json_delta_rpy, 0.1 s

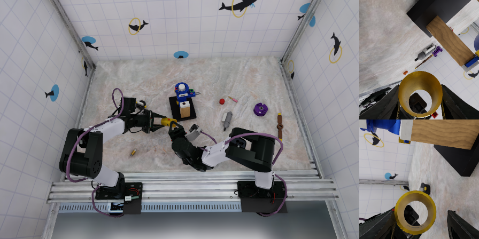R 262 62 106, 91 34 -23, -15 -23 -96, 51. L 294 116 101, 23 -83 -50, 77 -16 61, 39. Camera -174 2 945, 49 4 -87, 0 -100 -4

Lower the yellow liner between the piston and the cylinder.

{"right": {"grip": 0.54}, "left": {"grip": 0.30}}
